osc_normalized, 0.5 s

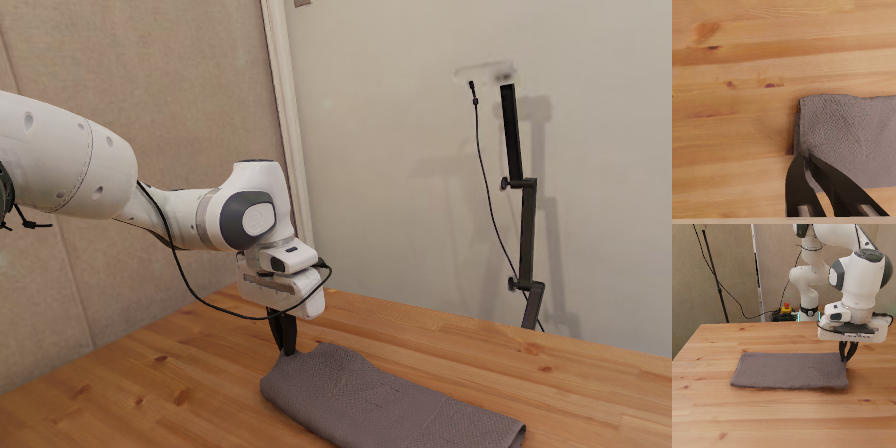R 634 22 66, -1 -1 -100, -16 -99 1, 9. Camera 80 -545 500, 77 59 -27, 57 -81 -12

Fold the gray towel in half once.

[-0.064, -0.427, 0.532, 0.247, -0.033, 0.005, 1.00]
